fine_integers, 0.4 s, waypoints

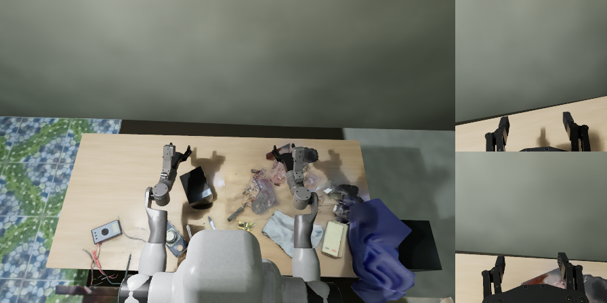R 570 -224 253, 95 15 -26, 15 -99 -2, 72. L 567 226 233, 95 -13 -28, -14 -99 1, 72. Camera 25 1 1352, 43 1 -91, 3 -100 0
56999,-22390,25301,-24044,-1680,-18466,7240,56664,22581,23337,24428,-1617,18223,7240

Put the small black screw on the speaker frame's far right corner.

53561,-20623,24744,-23777,-2781,-18008,7240,54234,21231,22303,24982,-2393,17494,7240
